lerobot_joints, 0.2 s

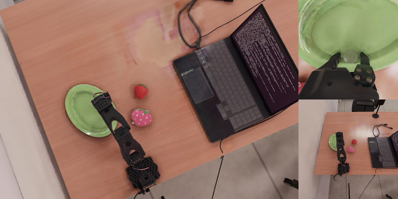R joints -6 36 -21 76 2, 256 28 17, 0 0 -100, 99 10 0, 33. Camera -96 15 1587, 19 -9 -98, -44 -90 0
{"j1.pos": -6.5, "j2.pos": 35.8, "j3.pos": -21.4, "j4.pos": 75.5, "j5.pos": 2.3, "grip.pos": 29}

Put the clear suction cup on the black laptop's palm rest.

{"j1.pos": -5.1, "j2.pos": 37.8, "j3.pos": -24.3, "j4.pos": 76.7, "j5.pos": 4.0, "grip.pos": 30}
